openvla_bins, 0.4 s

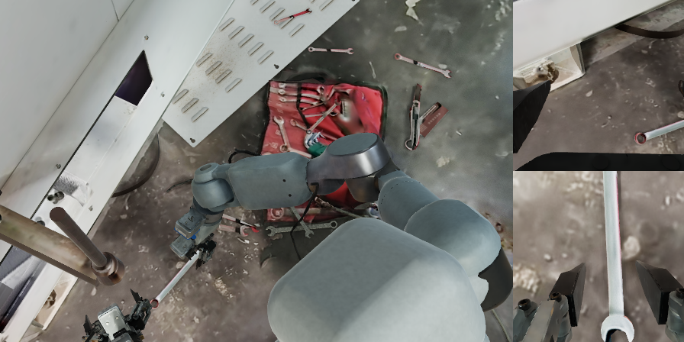R -164 224 1589, -25 64 73, -77 -58 25, 45. L -310 276 1340, -44 -41 80, 85 -49 21, 101. Camera 1587, 0 -38 -93

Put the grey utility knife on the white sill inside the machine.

169 73 105 138 134 188 255 128 128 128 128 128 128 255
